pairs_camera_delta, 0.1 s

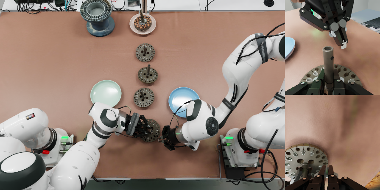R 102 246 930, -47 37 80, 19 93 -32, 8. L 41 203 977, 83 40 40, -36 92 -18, 18. Camera 1043, 0 -34 -94

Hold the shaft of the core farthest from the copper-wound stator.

R: position x=-25 y=-3 z=+9 rotation rx=+10.1 ry=-6.5 rz=-1.5 grip=-8 | L: position x=+0 y=+0 z=+0 grip=-18
